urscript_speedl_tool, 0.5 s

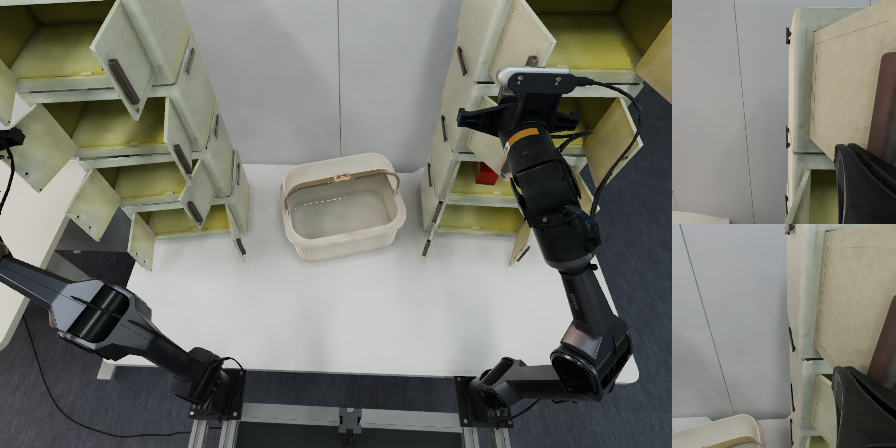R 260 397 496, 8 16 98, 100 -1 -8, 0. L -585 403 493, -7 -8 99, 100 -2 7, 0. Camera 1024, -2 84 54, 100 2 0

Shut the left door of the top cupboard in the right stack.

speedl(in_tool([0.009, 0.090, 0.055, -0.10, 0.01, 0.03]), a=5) # right
rq_move(255) # right
speedl(in_tool([-0.002, 0.077, 0.061, -0.09, 0.00, -0.01]), a=5) # left
rq_move(255) # left
